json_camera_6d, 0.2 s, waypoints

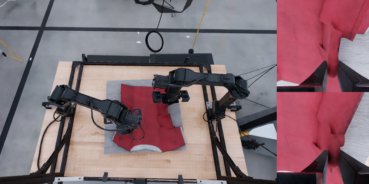R 156 67 907, -11 59 80, 99 -3 15, 13. L -63 130 879, 17 17 97, -98 11 15, 12. Camera 1038, 0 -40 -92
{"right": {"position": [0.156, 0.067, 0.907], "rotation": [-0.111, -0.810, 0.575, 0.988, -0.026, 0.154], "gripper": 0.013}, "left": {"position": [-0.063, 0.130, 0.879], "rotation": [0.085, 0.978, -0.190, -0.982, 0.115, 0.152], "gripper": 0.012}}

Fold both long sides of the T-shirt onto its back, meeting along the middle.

{"right": {"position": [0.091, 0.074, 0.910], "rotation": [-0.111, -0.810, 0.576, 0.987, -0.021, 0.162], "gripper": 0.000}, "left": {"position": [0.002, 0.129, 0.886], "rotation": [0.094, 0.976, -0.194, -0.973, 0.131, 0.189], "gripper": 0.000}}
